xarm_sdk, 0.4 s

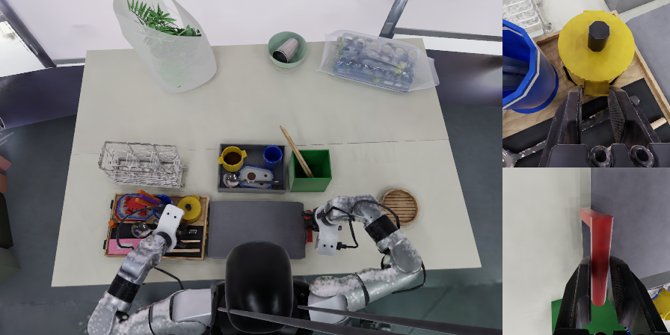R 208 -148 76, 2 34 -94, 4 94 34, 15. L 232 199 61, 58 -28 -76, -45 -89 -1, 22. Camera -26 20 1103, 37 -1 -93, -3 -100 0
right.set_servo_cartesian([208.2, -147.7, 76.0, 160.2, 0.1, 177.3])
right.set_gripper_position(156)
left.set_servo_cartesian([232.2, 199.0, 61.3, -179.3, -40.5, -27.0])
left.set_gripper_position(227)

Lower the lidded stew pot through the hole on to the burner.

right.set_servo_cartesian([208.2, -147.5, 76.0, 160.1, 0.1, 177.3])
right.set_gripper_position(0)
left.set_servo_cartesian([232.3, 199.4, 61.2, -179.3, -40.5, -26.9])
left.set_gripper_position(359)
